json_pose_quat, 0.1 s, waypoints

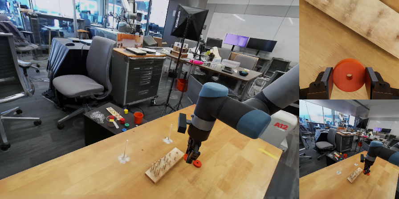R 496 124 88, 0 0 -100, 64 -76 0, 34. Camera 306 557 524, 66 -60 -45, -61 -78 15
{"arm": {"position": [0.496, 0.124, 0.088], "rotation": [0.001, -0.939, -0.343, 0.000], "gripper": 0.034}}

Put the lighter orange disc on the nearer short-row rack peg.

{"arm": {"position": [0.549, 0.127, 0.055], "rotation": [0.001, -0.942, -0.336, 0.001], "gripper": 0.025}}
